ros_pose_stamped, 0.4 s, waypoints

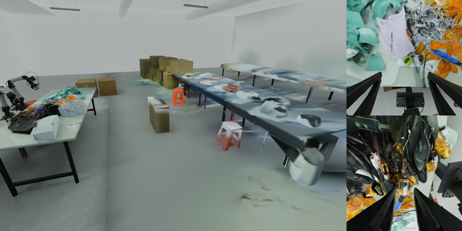R 221 -368 134, 2 18 -98, -99 16 0, 35. L 277 278 296, 45 0 -89, 1 -100 1, 90. Camera 1726 -3287 1052, 27 88 -39, 95 -30 0
right_pose: {position: {x: 0.2207, y: -0.3681, z: 0.1338}, orientation: {x: -0.646, y: 0.758, z: 0.061, w: 0.068}}
right_gripper: {position: 0.0354}
left_pose: {position: {x: 0.2774, y: 0.2784, z: 0.2956}, orientation: {x: 0.972, y: 0.008, z: 0.233, w: 0.003}}
left_gripper: {position: 0.0896}

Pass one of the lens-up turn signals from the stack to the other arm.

right_pose: {position: {x: 0.2192, y: -0.3805, z: 0.1070}, orientation: {x: -0.642, y: 0.761, z: 0.060, w: 0.068}}
right_gripper: {position: 0.0340}
